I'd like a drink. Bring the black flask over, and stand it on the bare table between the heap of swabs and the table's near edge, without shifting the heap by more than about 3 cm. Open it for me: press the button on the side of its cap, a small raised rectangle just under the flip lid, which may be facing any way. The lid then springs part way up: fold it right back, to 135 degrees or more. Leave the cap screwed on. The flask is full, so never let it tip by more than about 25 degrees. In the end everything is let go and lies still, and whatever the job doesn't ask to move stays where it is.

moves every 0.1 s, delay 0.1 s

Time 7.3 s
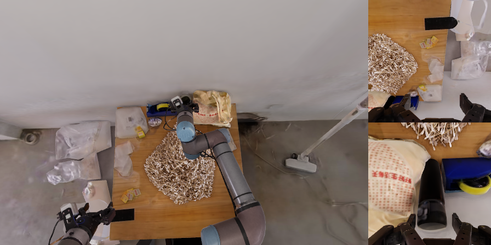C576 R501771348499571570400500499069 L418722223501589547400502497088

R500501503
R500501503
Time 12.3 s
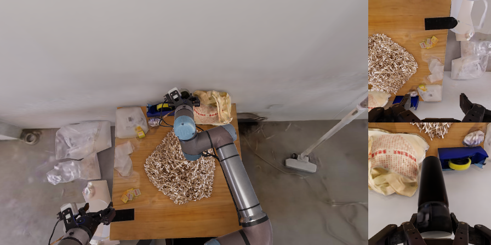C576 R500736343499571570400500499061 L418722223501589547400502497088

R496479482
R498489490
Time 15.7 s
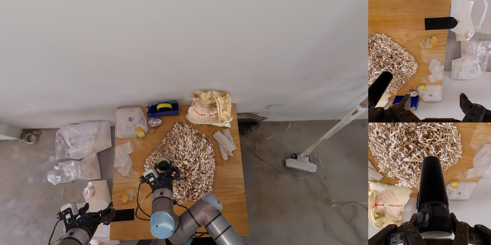C576 R477741260493572569401500489061 L418722223501589547400502497088

R517536383500496500490
R526541379501495500490
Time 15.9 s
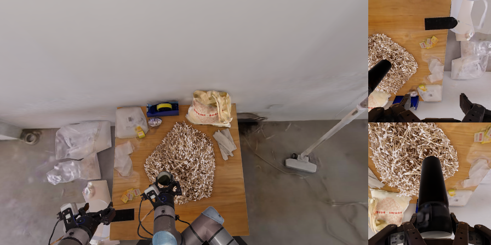C576 R479745245491572569401500487061 L418722223501589547400502497088

R523534404500496500490
R530539399501496500490
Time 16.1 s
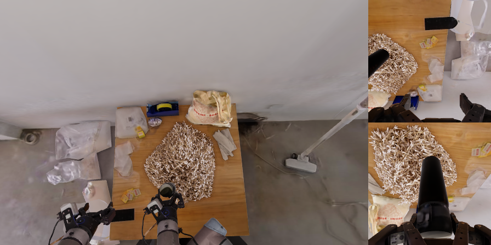C576 R481749232490572568401500486061 L418722223501589547400502497088

R536543401501496500490
R542547399501496500490
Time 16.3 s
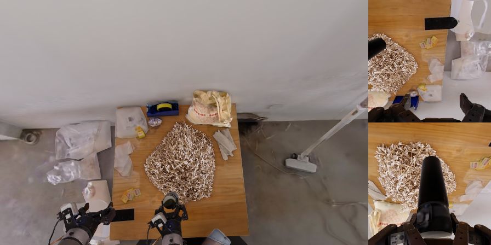C576 R485753220489572568401500484061 L418722223501589547400502497088

R546548404501496500490
R545545415501496500490
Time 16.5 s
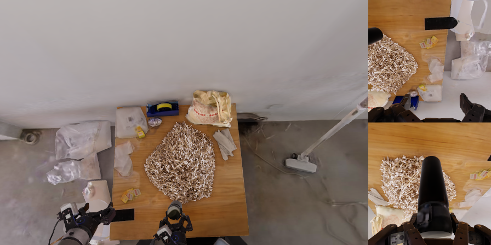C576 R490759208488572569402500482061 L418722223501589547400502497088

R540538432501497500490
R531529451
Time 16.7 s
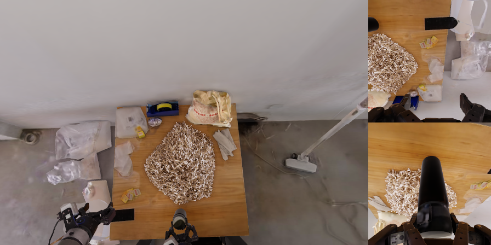C576 R496764198487571569402500481061 L418722223501589547400502497088

R521519469
R513511482
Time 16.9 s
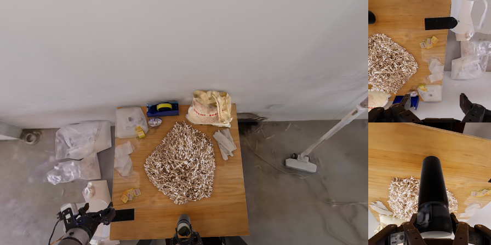C576 R500768191486571569402500479061 L418722223501589547400502497088

R507506490
R504503495
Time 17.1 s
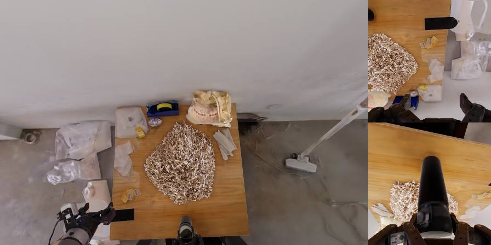C576 R502770189486571569402500479061 L418722223501589547400502497088

R503501497
R502501498
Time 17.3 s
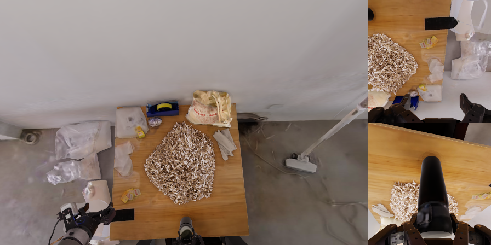C576 R502770188485571569402500479061 L418722223501589547400502497088

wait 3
R501501499
R501502499
R501503500
R500504500
R500504500
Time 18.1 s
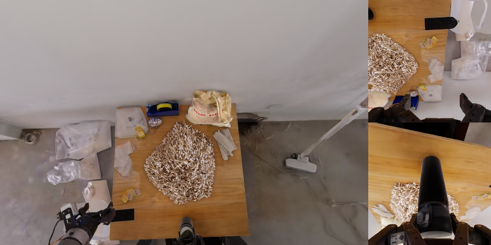C576 R503770188486571569402500479061 L418722223501589547400502497088

R500505500
R500504500
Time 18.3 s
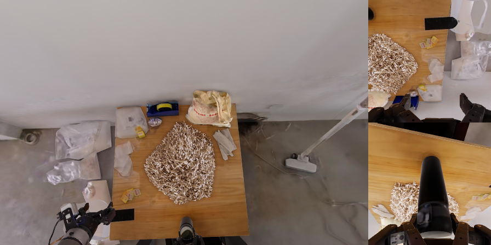C576 R503771188486571569402500479061 L418722223501589547400502497088

R500504500
R500504500
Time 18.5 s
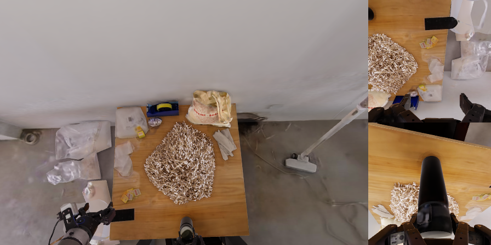C576 R503771188486571569402500479061 L418722223501589547400502497088

R500504500
R500505500
